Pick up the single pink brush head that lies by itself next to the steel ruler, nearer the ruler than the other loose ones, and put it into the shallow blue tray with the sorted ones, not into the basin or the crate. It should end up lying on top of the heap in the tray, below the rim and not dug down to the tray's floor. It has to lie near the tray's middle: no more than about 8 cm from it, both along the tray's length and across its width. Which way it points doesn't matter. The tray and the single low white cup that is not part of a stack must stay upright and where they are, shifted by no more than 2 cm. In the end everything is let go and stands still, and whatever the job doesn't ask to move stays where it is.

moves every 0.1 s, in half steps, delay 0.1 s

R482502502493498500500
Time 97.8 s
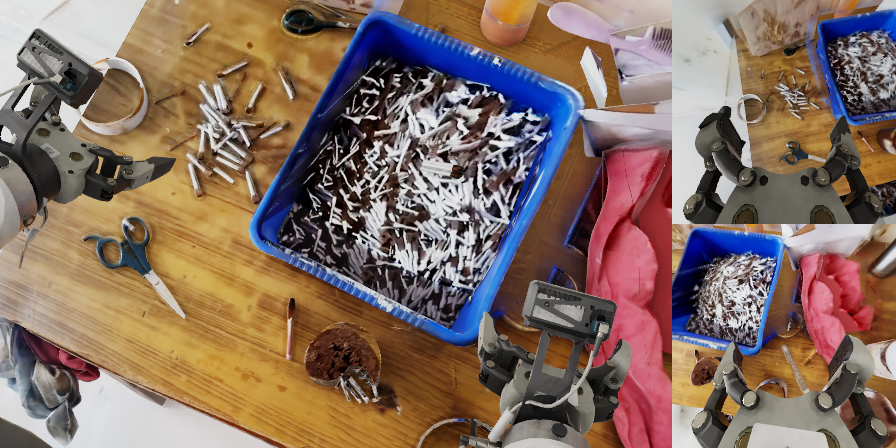C572 R556720293523558578596499472121e515715178 L453714345548557567581501441121e388711239

R462502503484494501500
R439498508478490500491
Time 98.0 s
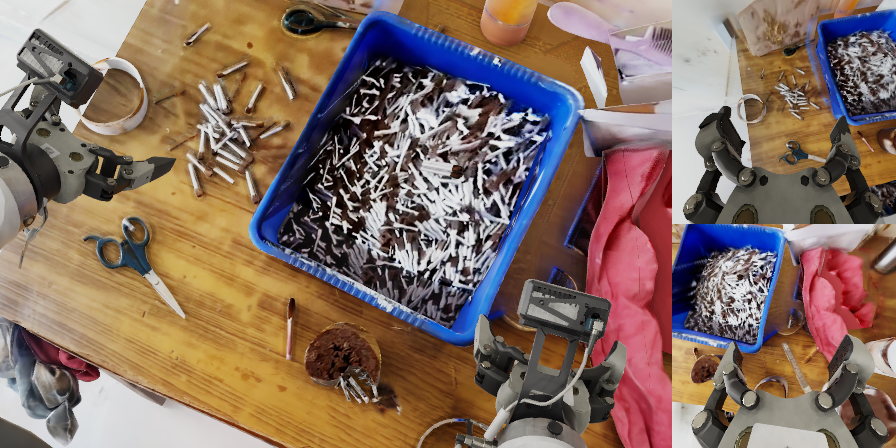C572 R553721293522564574596498474121e516715180 L453714345548557567581501441121e388711239

R431498511473488498491
R453494511486492500493
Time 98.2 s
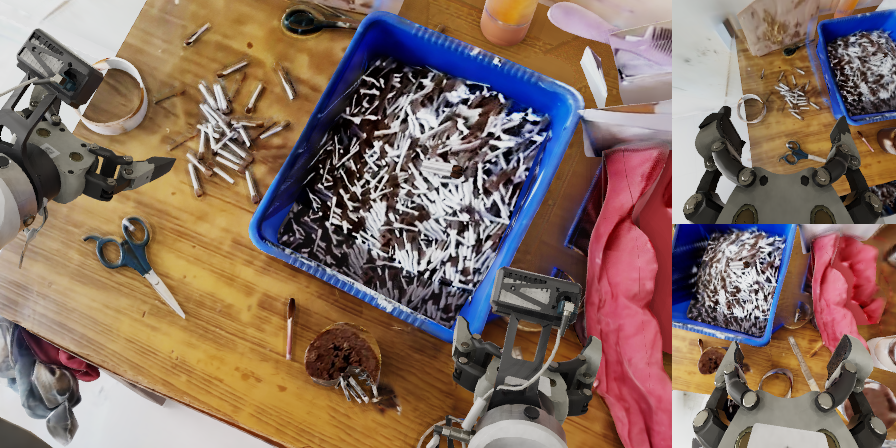C572 R548722293520569569597495476116e517715183 L453714345548557567581501441121e388711239

R454494513486492500482
R438504506474492500483e670452529
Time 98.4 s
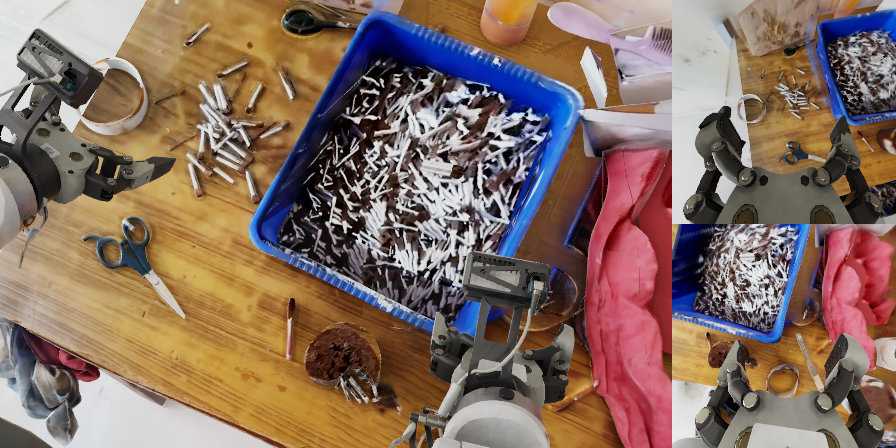C572 R543721294518573566598494479110e519715187 L453714345548557567581501441121e388711239

R445498511483492499489e718426522
R468510494474488488482e754360549
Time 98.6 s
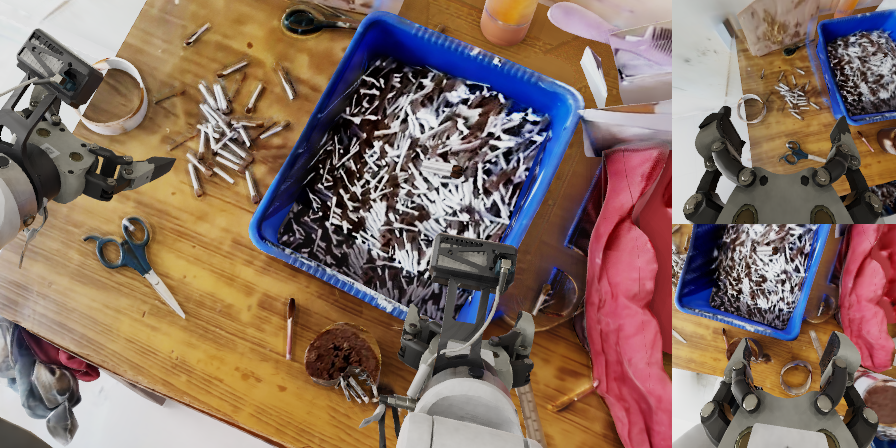C572 R533721296513578561598497482096e538708191 L453714345548557567581501441121e388711239

R459512495466488488483
R482500502477492486489
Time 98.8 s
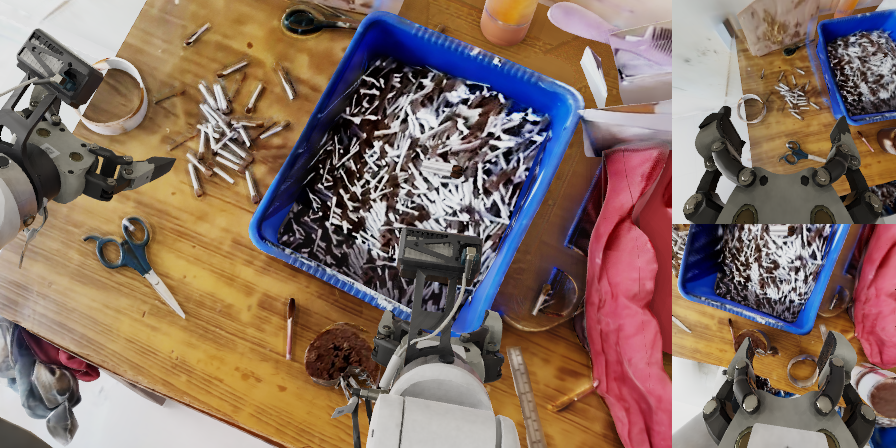C572 R528723295510583554599496486086e553699196 L453714345548557567581501441121e388711239

R474500507478492488482
R449504509475488494483
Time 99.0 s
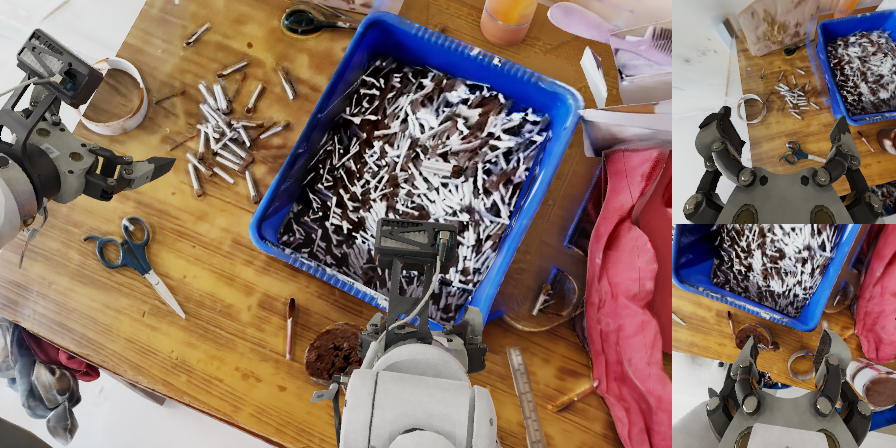C572 R525724295512588547599492489077e564687205 L453714345548557567581501441121e388711239

R463496512482490495489
R456498514481492496482e496430583
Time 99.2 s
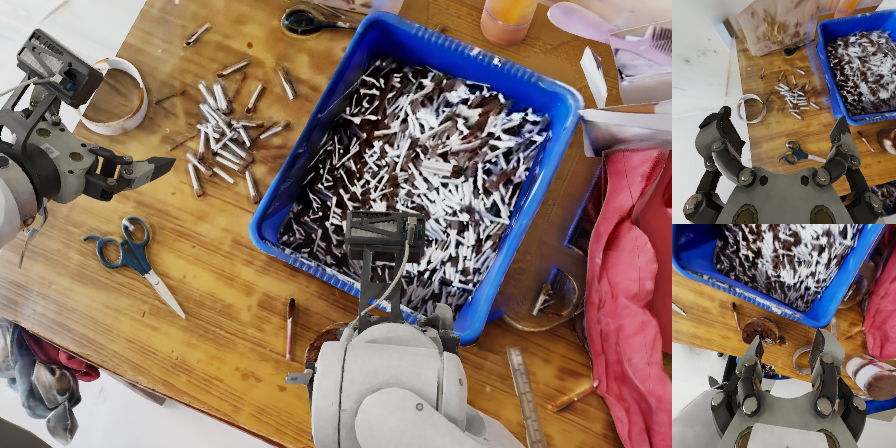C572 R519724295511592539599490495064e567676216 L453714345548557567581501441121e388711239

R440508510475490497484
R454502513483490496489
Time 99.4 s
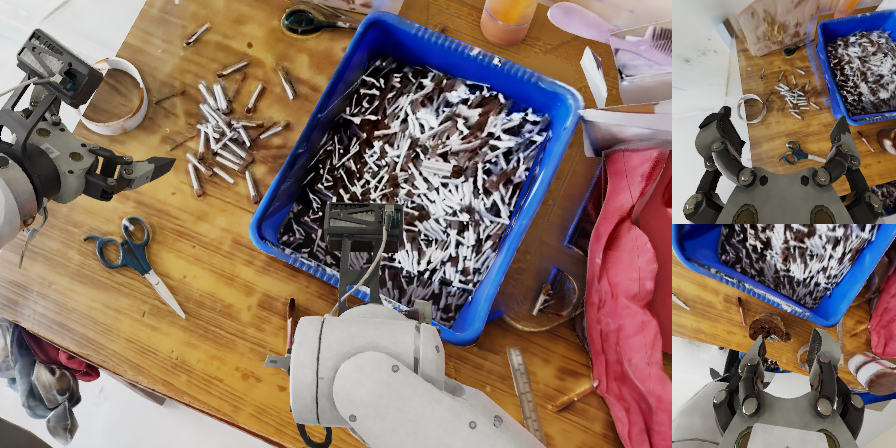C572 R514726295510594531599490497054e566672222 L453714345548557567581501441121e388711239

R451506512492494498481
R439516508493498500483e464478556
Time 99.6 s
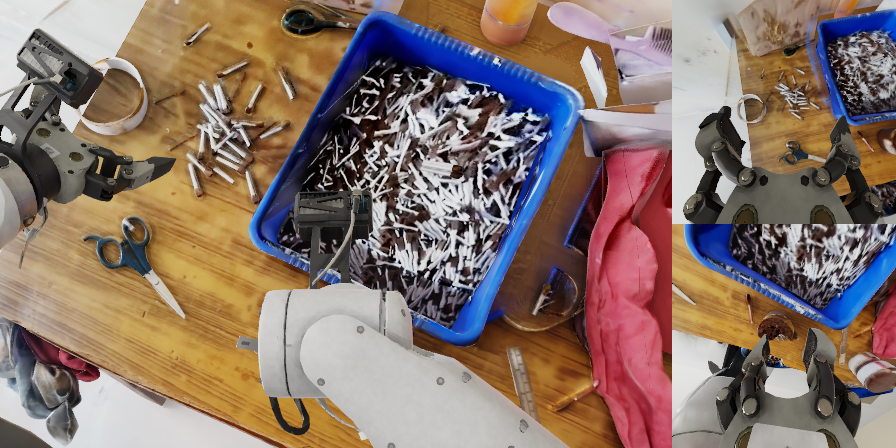C572 R510726296510596527599489501045e563668229 L453714345548557567581501441121e388711239

R447514506494496499489e472476546
R454516510501496497489
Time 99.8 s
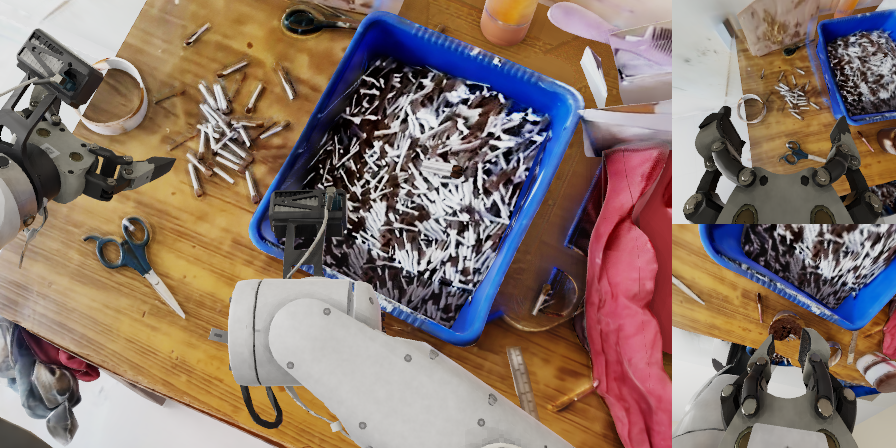C572 R502728297510597524599490502032e560667234 L453714345548557567581501441121e388711239

R449524509502500499491
R448526500498500501495
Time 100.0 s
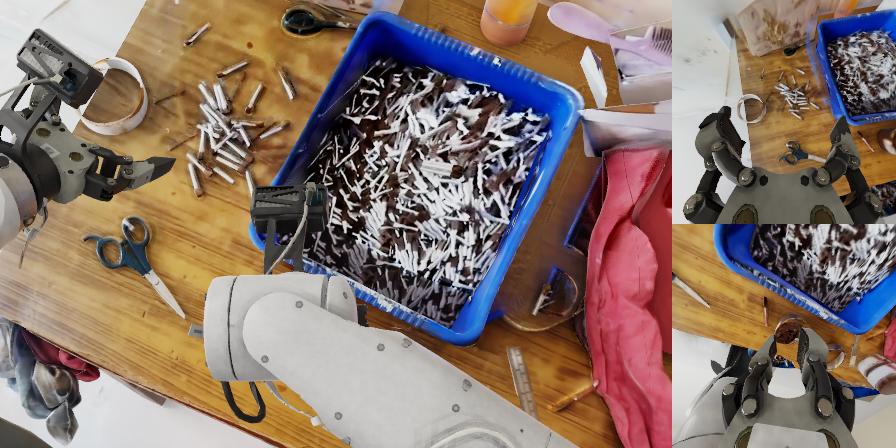C572 R500729298511596526599488502026e557667236 L453714345548557567581501441121e388711239

R457528499
R471526502
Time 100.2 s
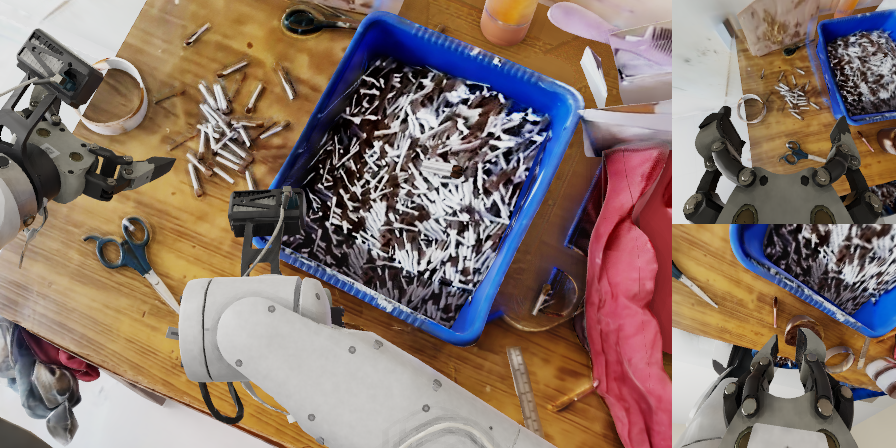C572 R495733299510596525599489503024e553672238 L453714345548557567581501441121e388711239

R476526499
R478520500
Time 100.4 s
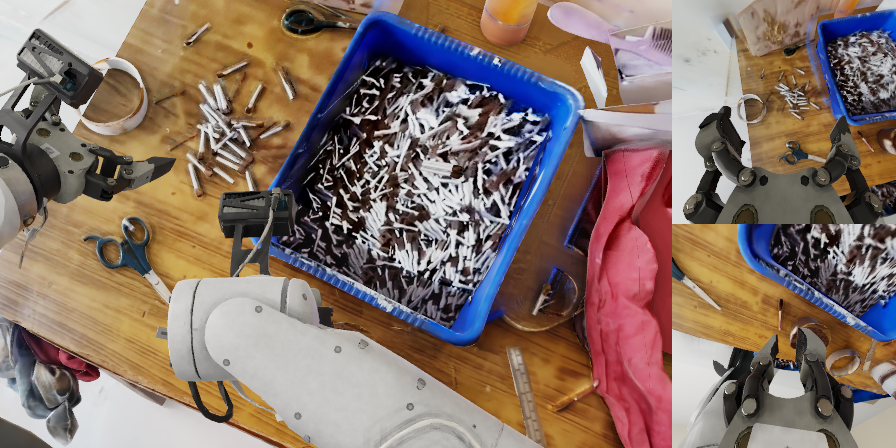C572 R493735299510596525599489503024e552674238 L453714345548557567581501441121e388711239

R486514500
R490512499
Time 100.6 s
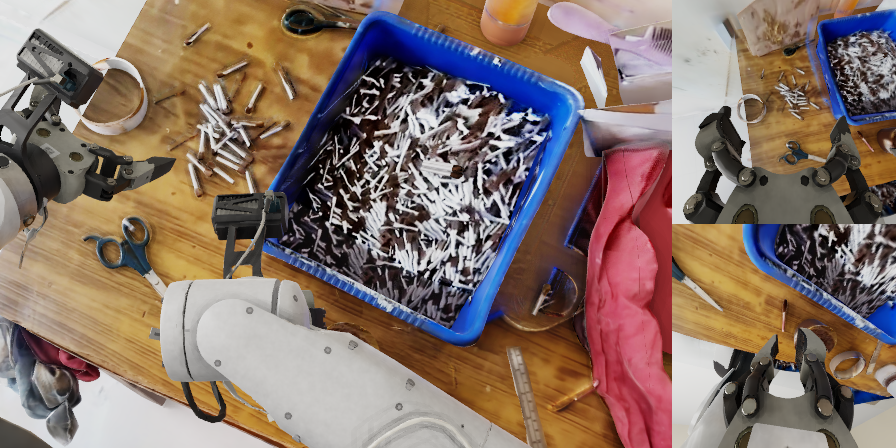C572 R491736299509596525599490503024e550676238 L453714345548557567581501441121e388711239

R493514500
R494514499
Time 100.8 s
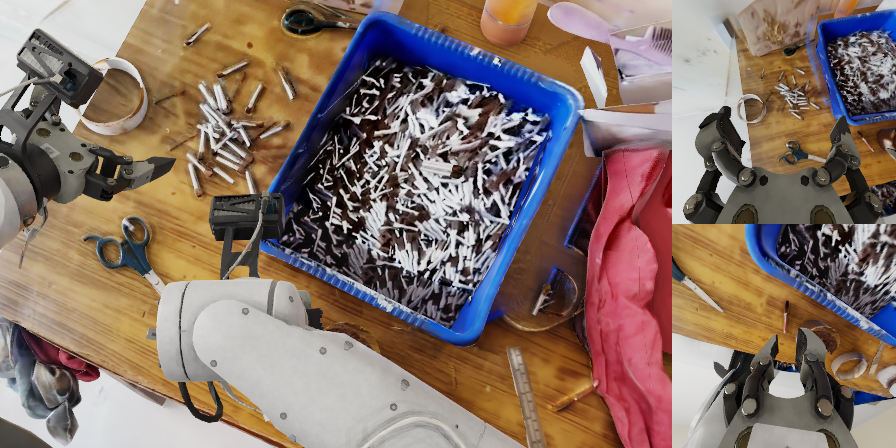C572 R491738299510596525599489503024e549677238 L453714345548557567581501441121e388711239

R494514499
R496514500
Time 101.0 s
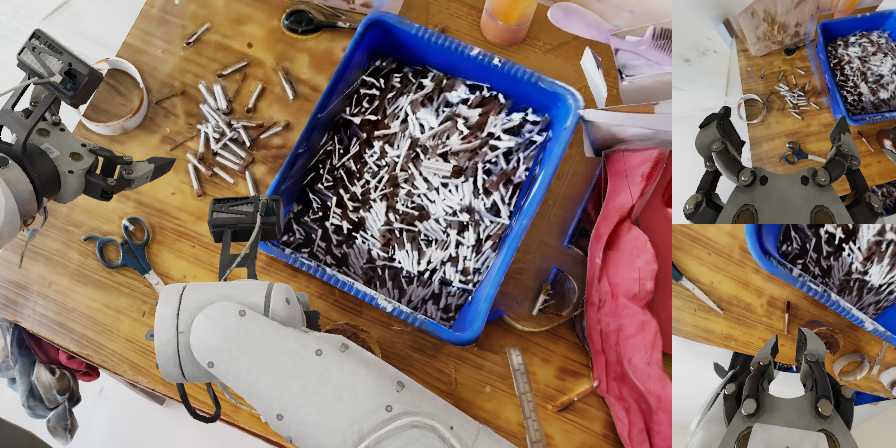C572 R490739299510596525599489502024e548678238 L453714345548557567581501441121e388711239

R496510500
R498504501
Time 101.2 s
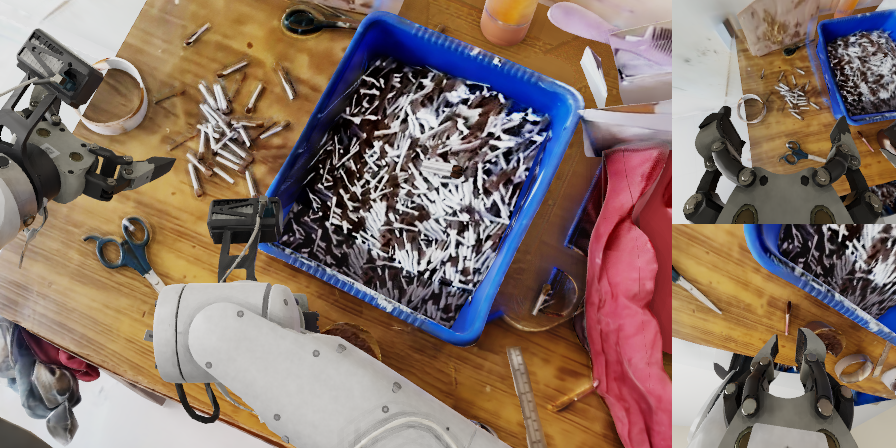C572 R490740299510596525599489502024e548679238 L453714345548557567581501441121e388711239

hold
hold
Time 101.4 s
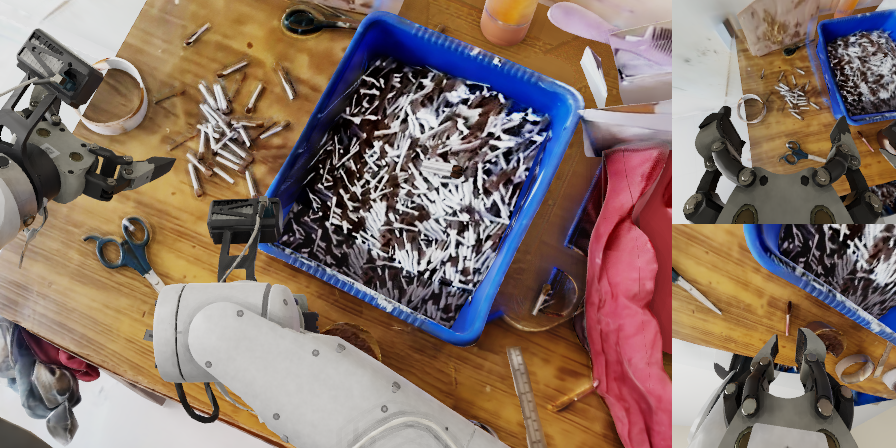C572 R490741299510596525599489502024e548679238 L453714345548557567581501441121e388711239

hold
R502524506
R504546510
R505560508
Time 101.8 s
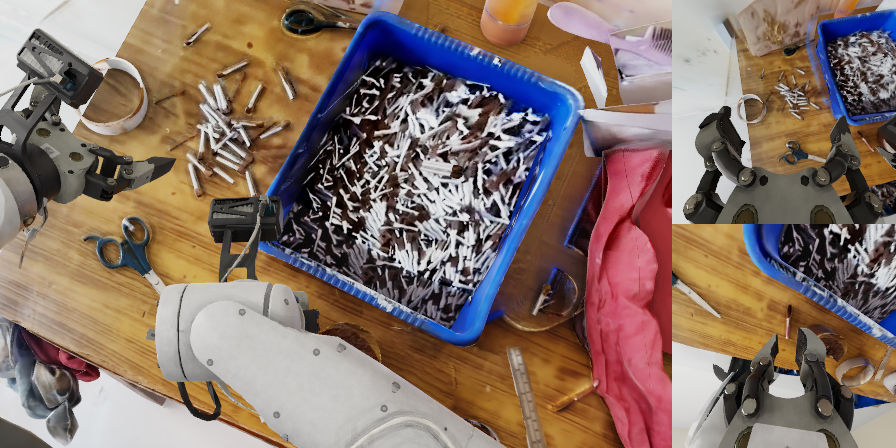C572 R490743300510596526599489502024e547680238 L453714345548557567581501441121e388711239

R505560508e485520495
R503546505e490510499
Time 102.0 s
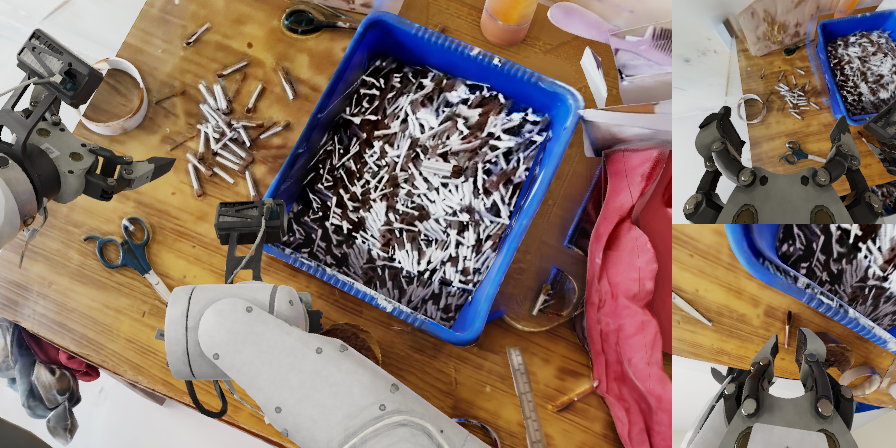C572 R491749302510596526599489502024e546683236 L453714345548557567581501441121e388711239

R504532502
R499518503
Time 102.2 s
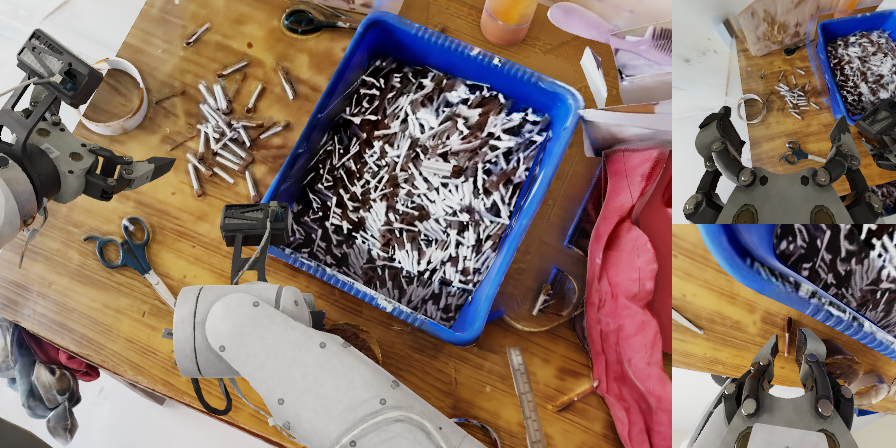C572 R491753302510596525599489502024e545684236 L453714345548557567581501441121e388711239

R499512498
R499506498498500501488
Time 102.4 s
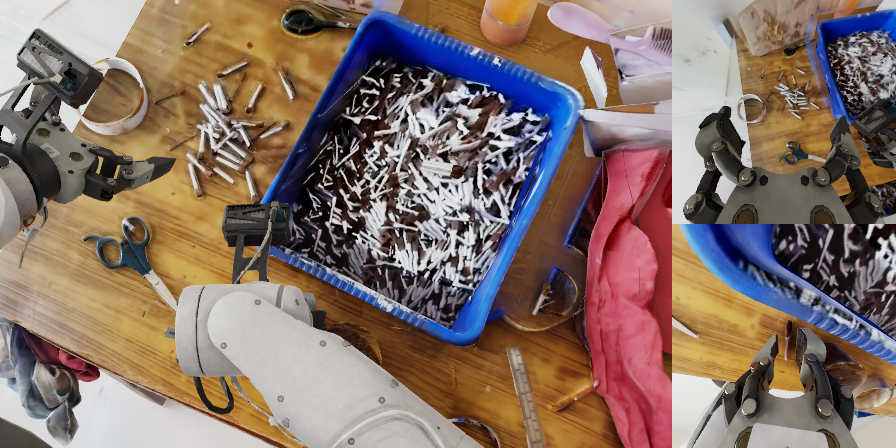C572 R491755303510596525599489502024e544685236 L453714345548557567581501441121e388711239

R499506498498500501488
R500504500500500500481
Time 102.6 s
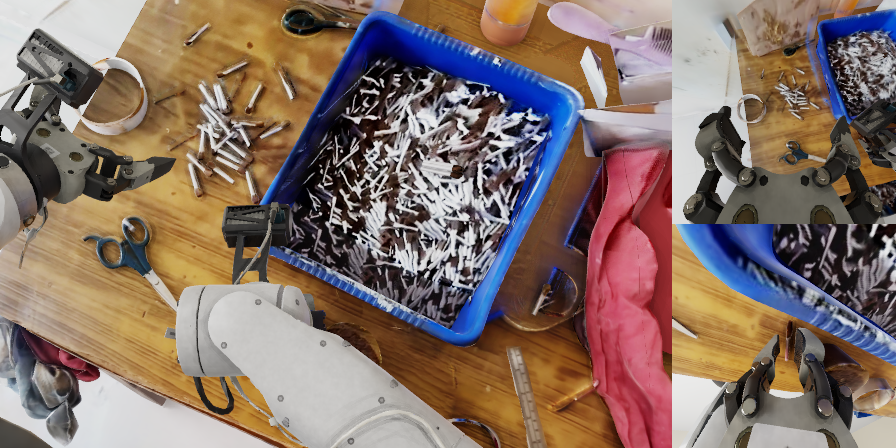C572 R491755303510596525599489502017e544685236 L453714345548557567581501441121e388711239

R499502498500500500487
R499502498499500498495
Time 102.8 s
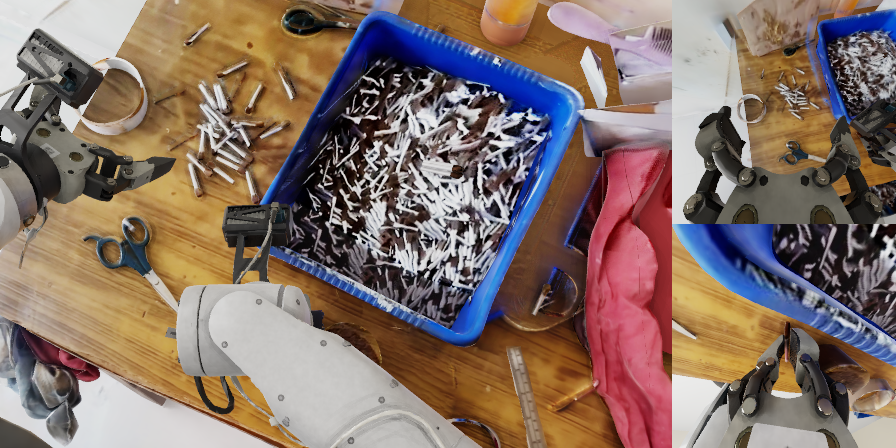C572 R491755303510596525599489502006e544685236 L453714345548557567581501441121e388711239

R499502498499500498495
R499502498500500500495
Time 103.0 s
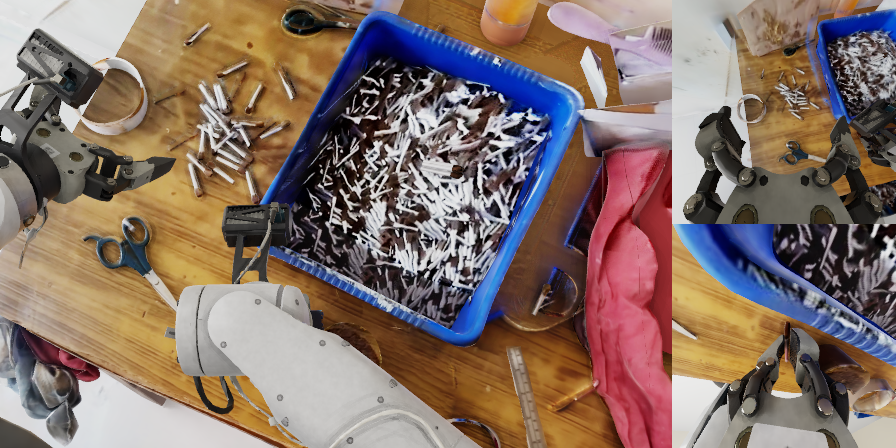C572 R491755303510596525599489502006e544685236 L453714345548557567581501441121e388711239

R500480496
R501456494
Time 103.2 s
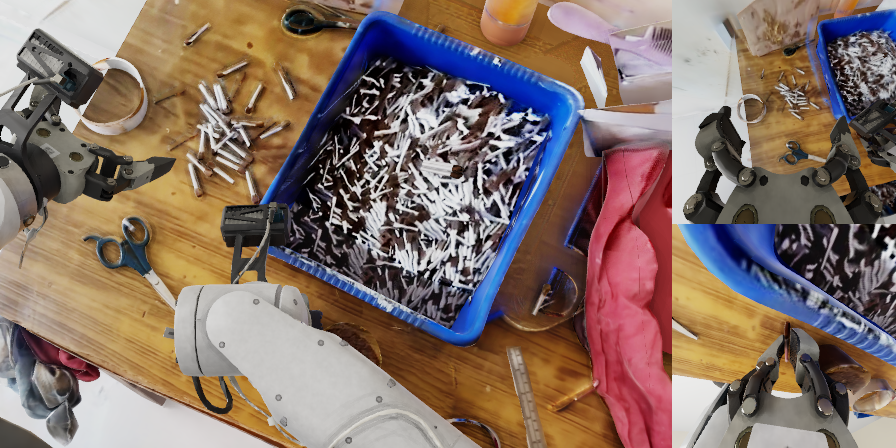C572 R491755302510596525599489502006e544685236 L453714345548557567581501441121e388711239

R501432502
R500420504
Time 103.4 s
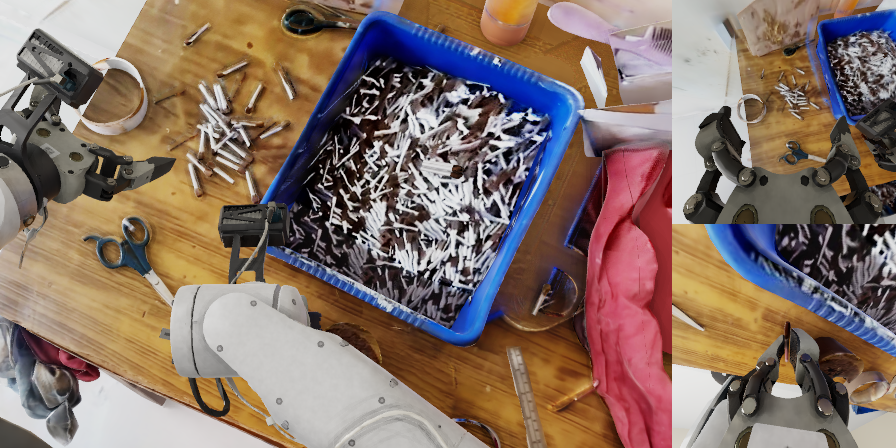C572 R491749301510597524599489502006e546681238 L453714345548557567581501441121e388711239

R502446506e513456520
R503476508e508474512
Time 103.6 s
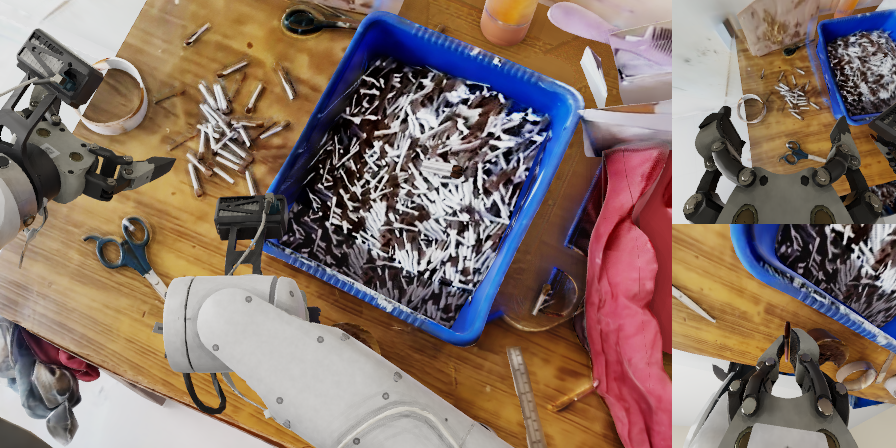C572 R490742302509597524599490502006e547678239 L453714345548557567581501441121e388711239

R505496504
hold
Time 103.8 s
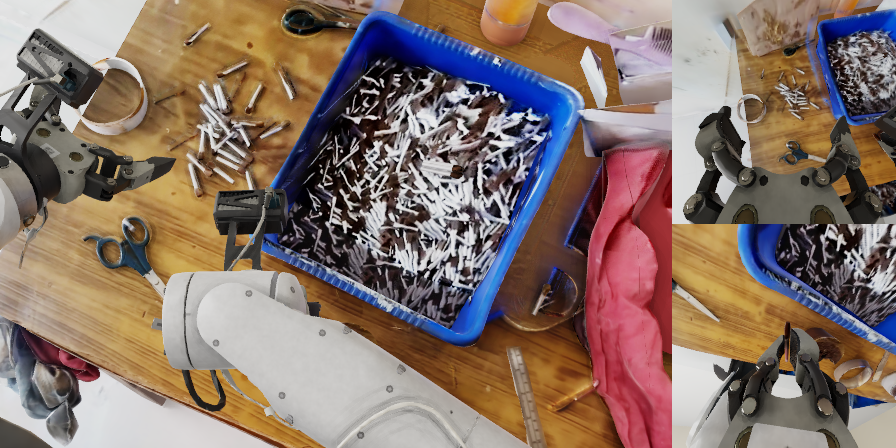C572 R491742302510596525599489502006e548676240 L453714345548557567581501441121e388711239

hold
R501474502500502500495
R500450500501504502495
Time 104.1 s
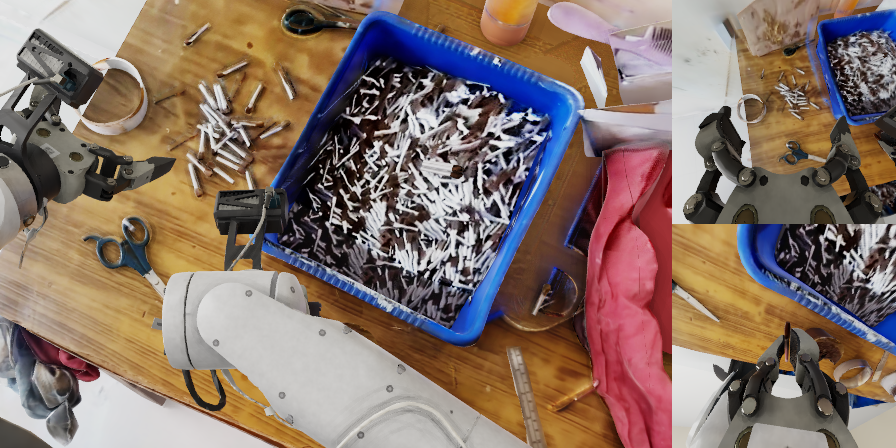C572 R491741302510596524599489502006e548676240 L453714345548557567581501441121e388711239

R523434521507510503495
R544434536508516505495
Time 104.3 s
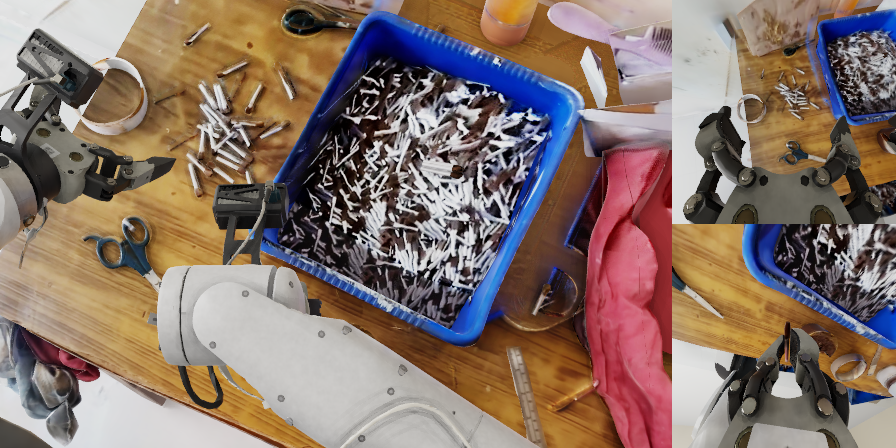C572 R492736302510596525599490500006e549674240 L453714345548557567581501441121e388711239

R562450541508518502495
R563468543508518502495
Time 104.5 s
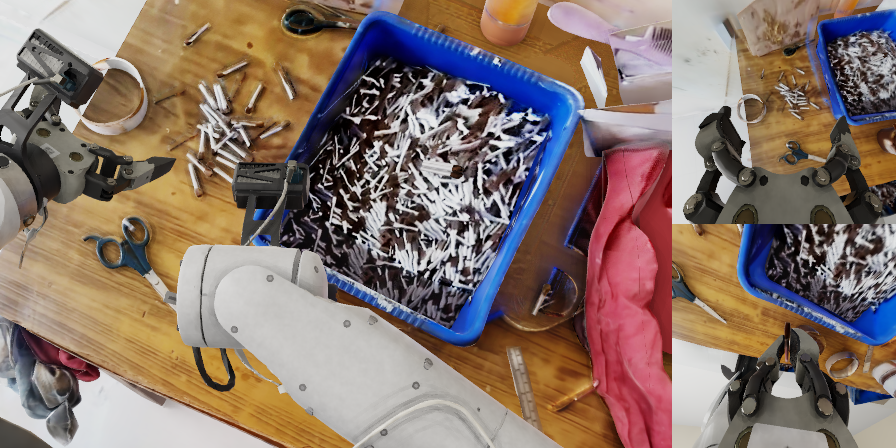C572 R496730306510596527599491495006e551672239 L453714345548557567581501441121e388711239

R557482537507516503495
R558490539507514503495
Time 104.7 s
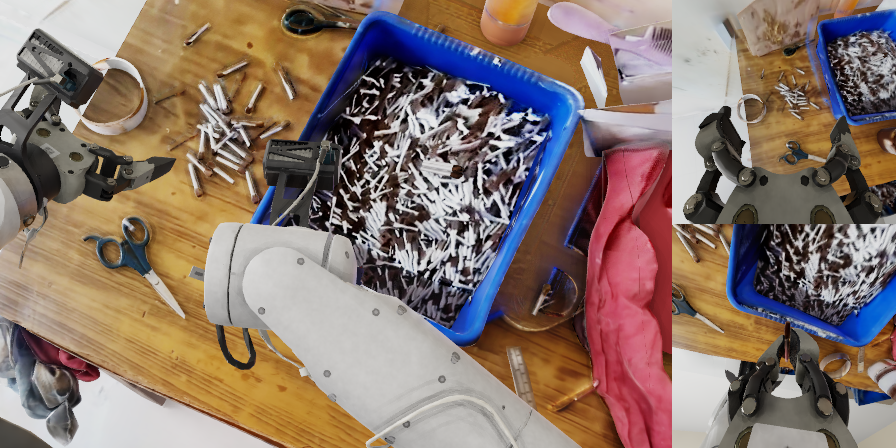C572 R502727310511595529599492489006e553671238 L453714345548557567581501441121e388711239

R561496540505514504495e518486491
R558500534505514504495e517484494
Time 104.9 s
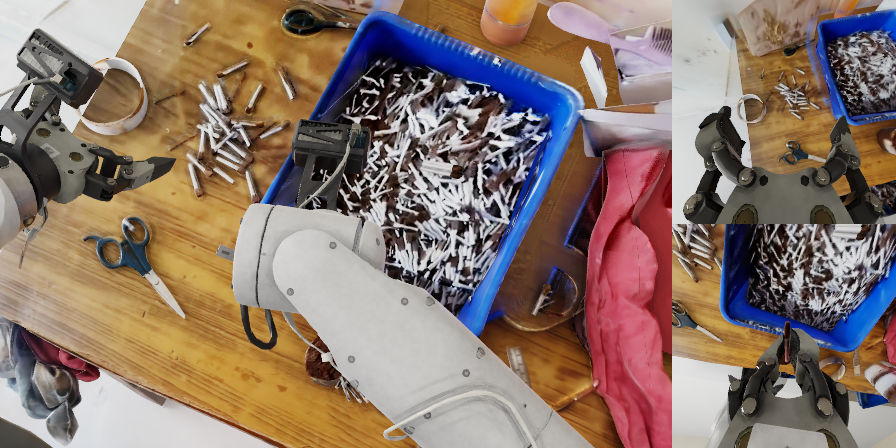C572 R508727314511595530599494484006e555671237 L453714345548557567581501441121e388711239

R564500537506514501495
R562506538504514502495
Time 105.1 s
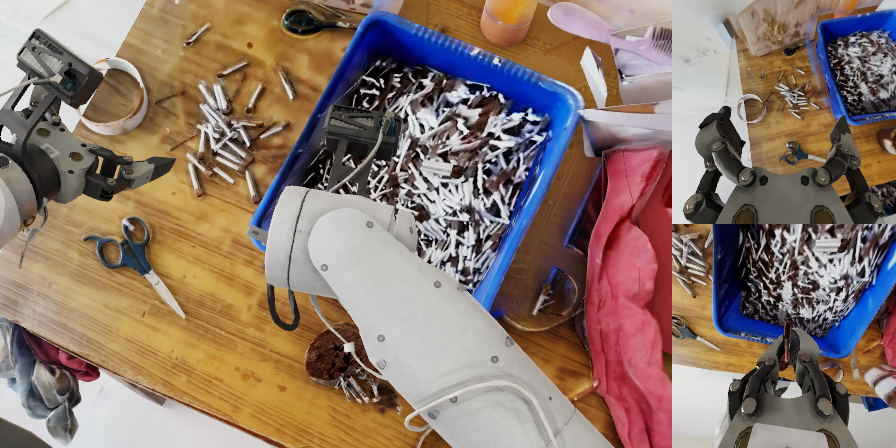C572 R514726318511594532598495480006e556669236 L453714345548557567581501441121e388711239

R558508539505514504495
R556514536505514504495
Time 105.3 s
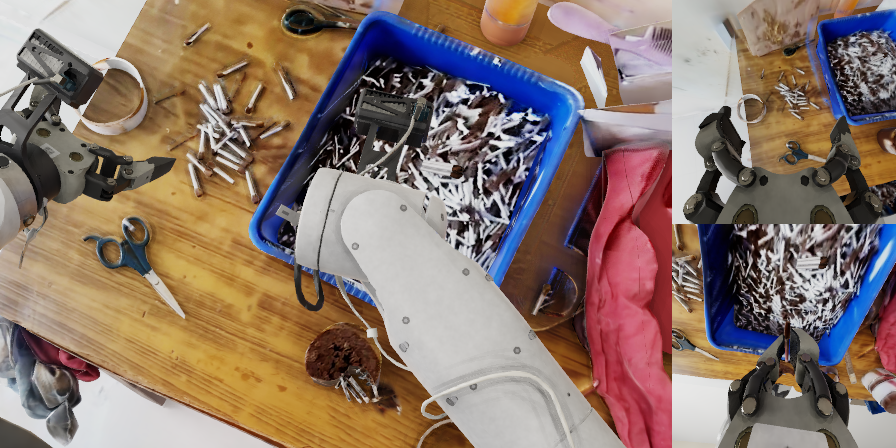C572 R520727322512594533597496475006e556670236 L453714345548557567581501441121e388711239

R557518537505514504495
R555520534505514504495
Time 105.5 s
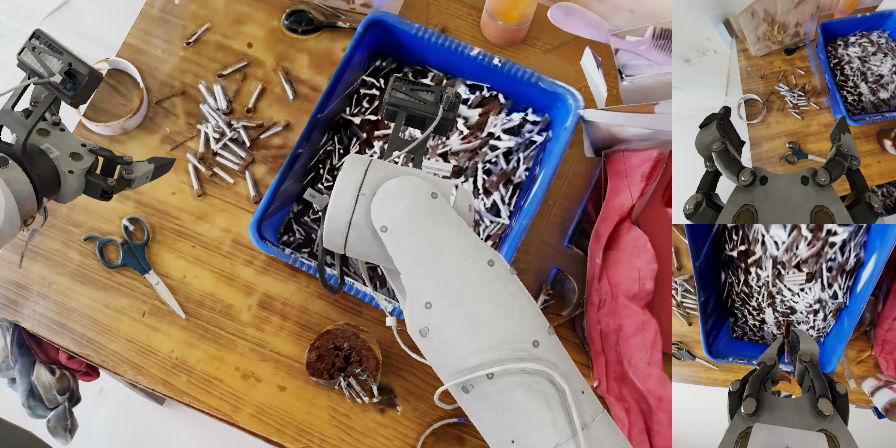C572 R527729327513593535595498469006e556671235 L453714345548557567581501441121e388711239

R549524533505514504495
R543528530503512505495
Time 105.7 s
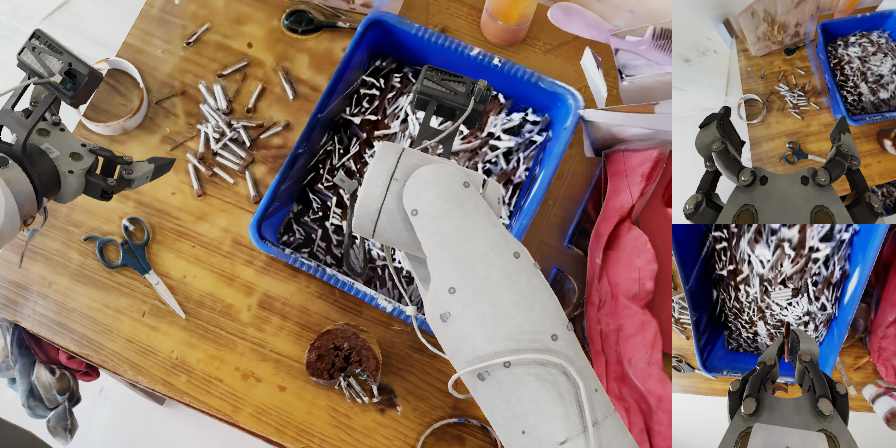C572 R532730329514592536594499466006e556672235 L453714345548557567581501441121e388711239

R535528525503510505495
R523520518502508503495
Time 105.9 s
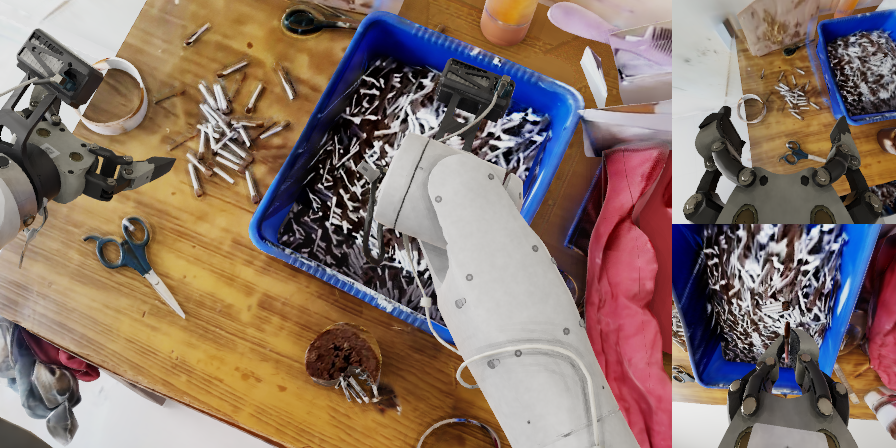C572 R536732332514592537593501462006e555674235 L453714345548557567581501441121e388711239

R515522512501506502495
R509522511502506503495
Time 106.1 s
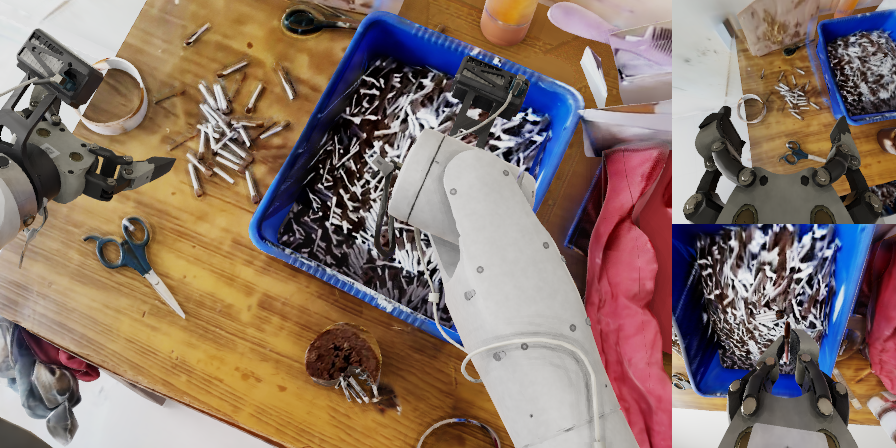C572 R539734334514592537592502460006e554675236 L453714345548557567581501441121e388711239

R507522507
R507518507501504502495
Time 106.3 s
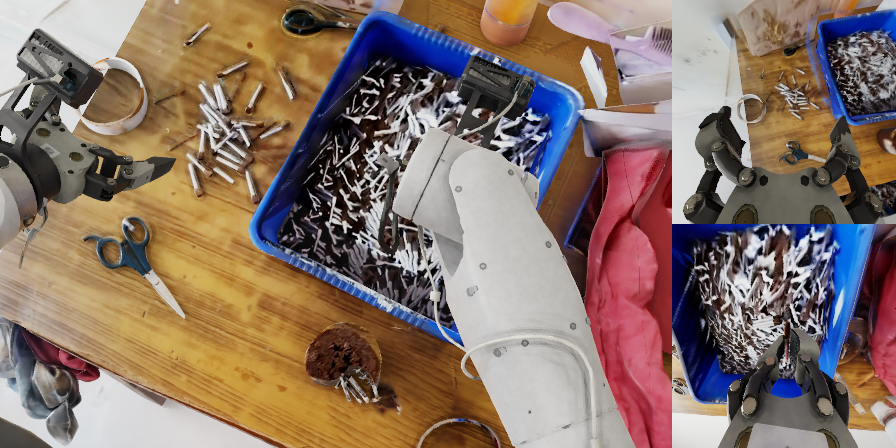C572 R540737335514592538591503458006e553676236 L453714345548557567581501441121e388711239

R504514507
R503514505
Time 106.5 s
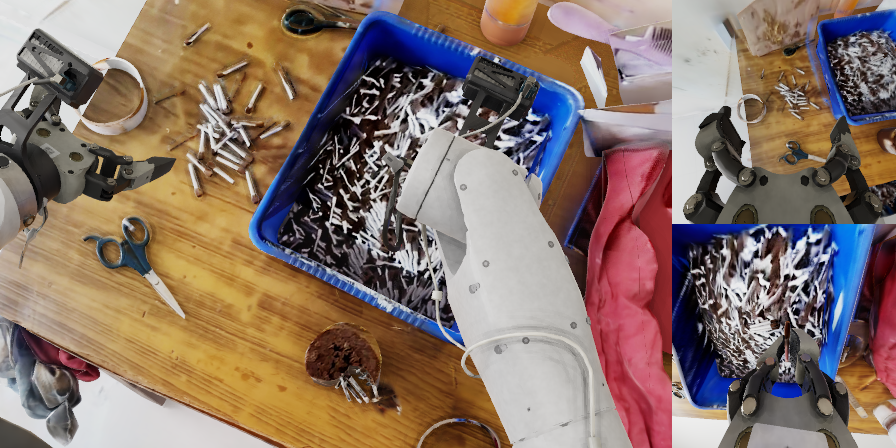C572 R541738336515591538590503457006e552676236 L453714345548557567581501441121e388711239

R499514503
R498514501
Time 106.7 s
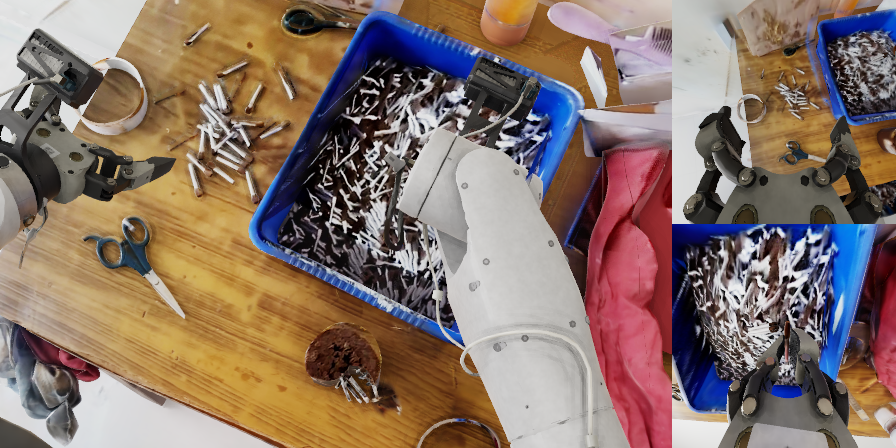C572 R541739337515591538590503457006e552677236 L453714345548557567581501441121e388711239

R496514500e489518498
R498510501e491516496
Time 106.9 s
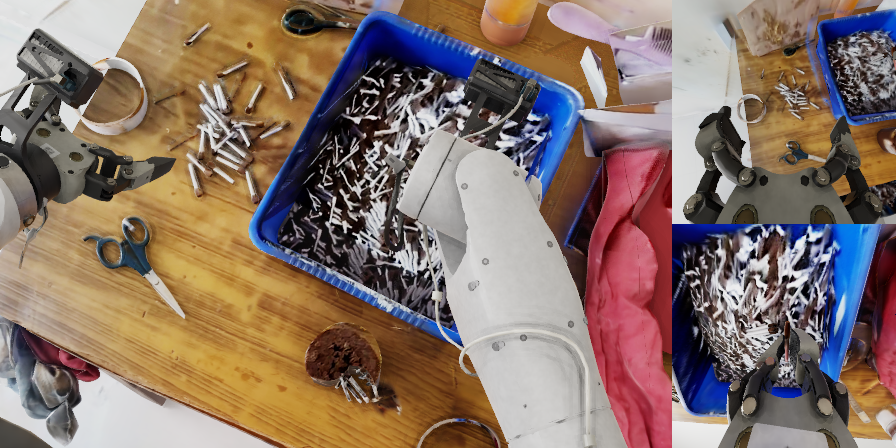C572 R542740337515591538590503457006e551678236 L453714345548557567581501441121e388711239

R494508499
R496502498
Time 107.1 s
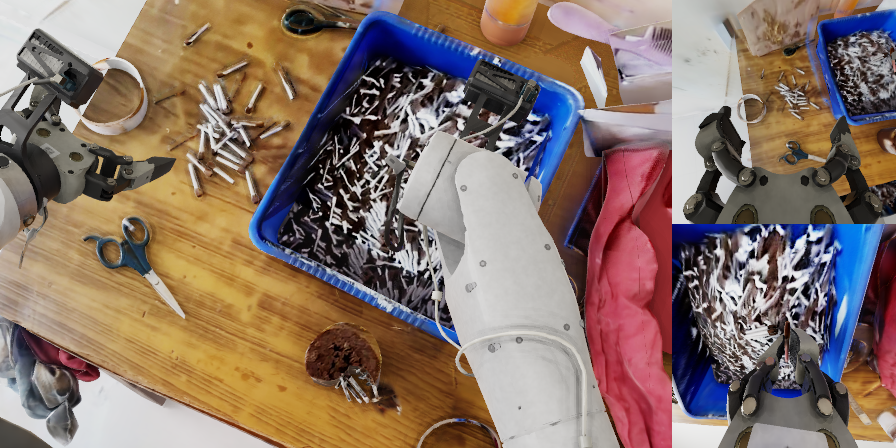C572 R541741337515591538590504457006e550679236 L453714345548557567581501441121e388711239

hold
hold
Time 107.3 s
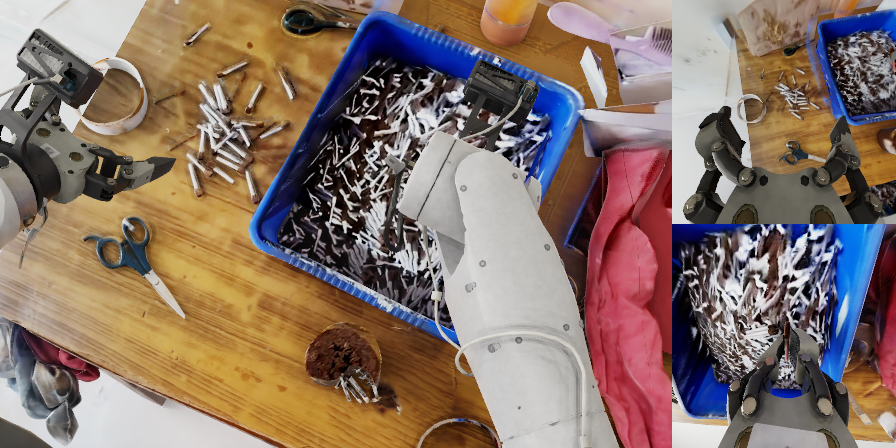C572 R541741337514591538590504457006e550679236 L453714345548557567581501441121e388711239

hold
hold
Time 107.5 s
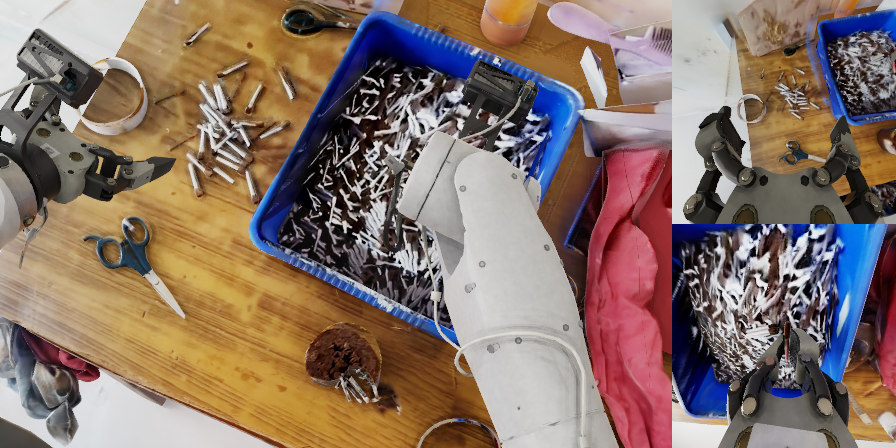C572 R541741337514591538590504457006e550679236 L453714345548557567581501441121e388711239

R500500500501502502514
R500500500501502502512
R500500500500500500509
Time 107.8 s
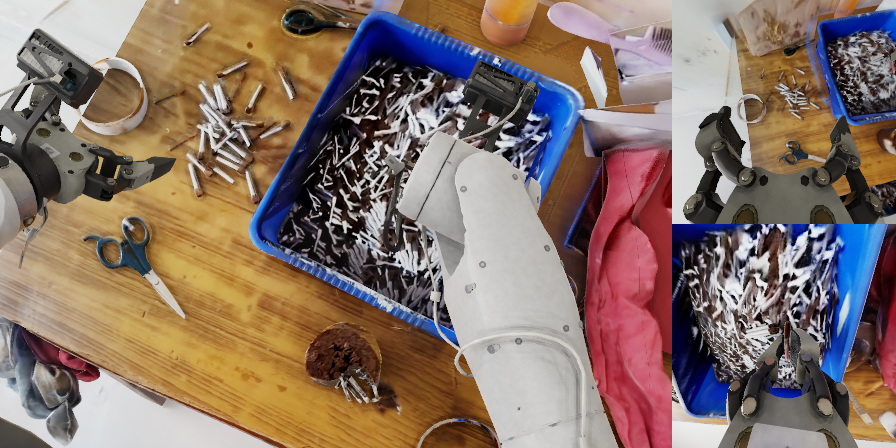C572 R541741337514591538590504456016e550679236 L453714345548557567581501441121e388711239

hold
hold
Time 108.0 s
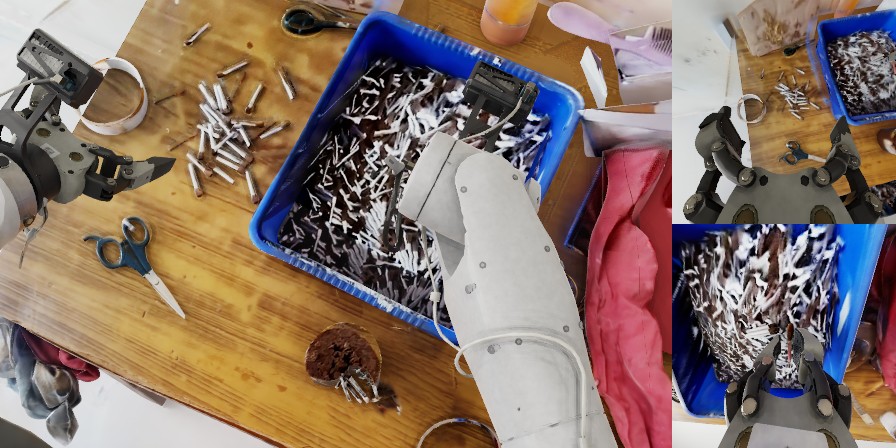C572 R541741337514591538590504457016e550679236 L453714345548557567581501441121e388711239

hold
hold
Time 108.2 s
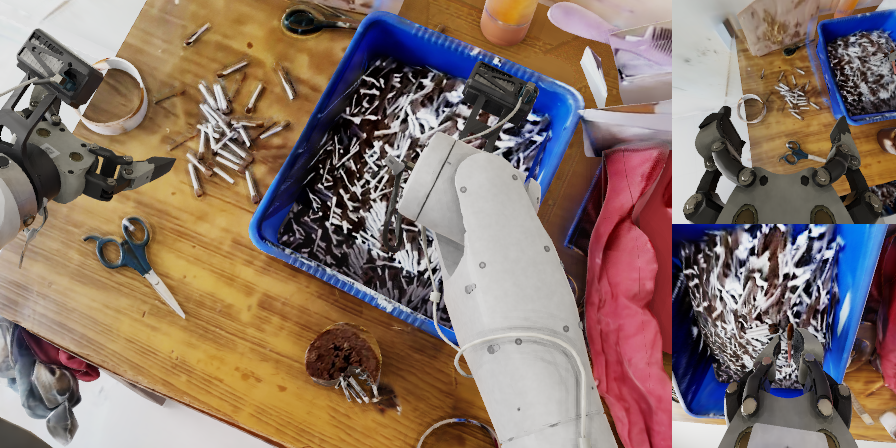C572 R541741337514591538590504457017e550679236 L453714345548557567581501441121e388711239

R500484500
R499468498
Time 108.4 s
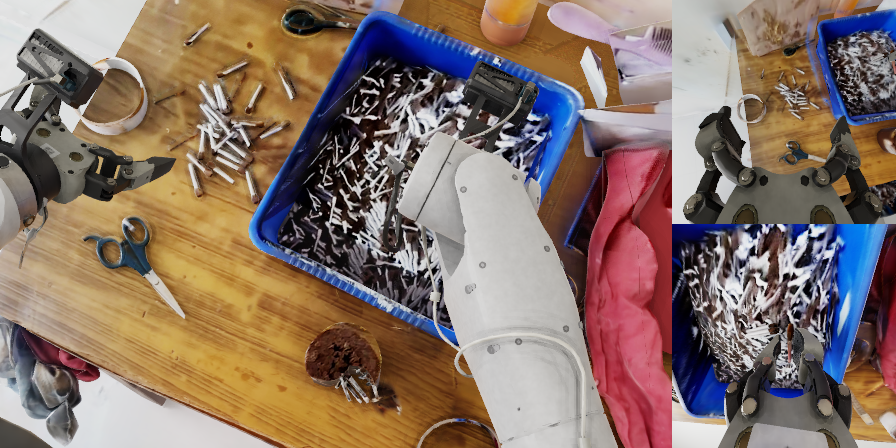C572 R541741336514592538590504456017e550679236 L453714345548557567581501441121e388711239

R500436496
R499414491
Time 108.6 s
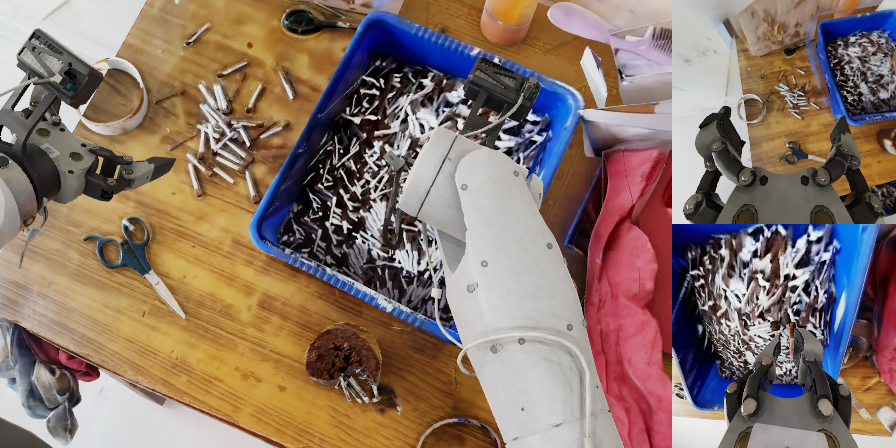C572 R540737336514592537590504456017e551677236 L453714345548557567581501441121e388711239

R501408494
R500414496
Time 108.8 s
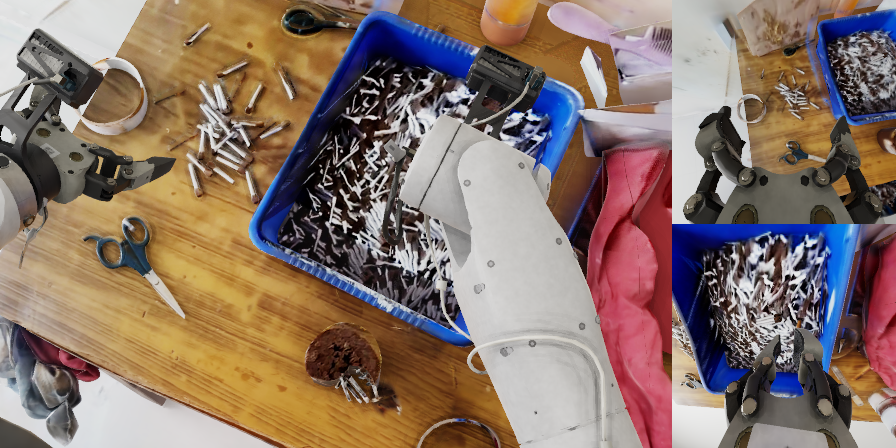C572 R540726335514592537590505456017e555673236 L453714345548557567581501441121e388711239

R501450497
R503480501
